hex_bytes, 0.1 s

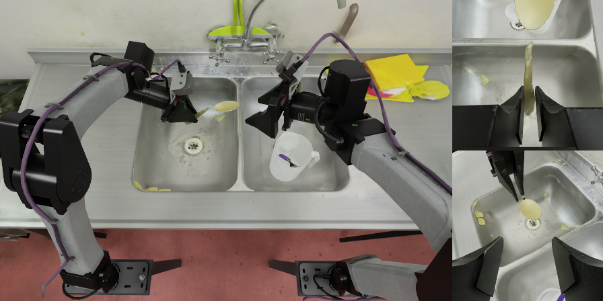R 72 506 315, -88 27 40, 45 14 88, 67. L -87 605 355, 88 48 -6, -4 -6 -100, 14. Camera 870, 0 92 38, 100 0 0

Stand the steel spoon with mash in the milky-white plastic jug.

80580080180080080037E81180F8197EA810800FFF
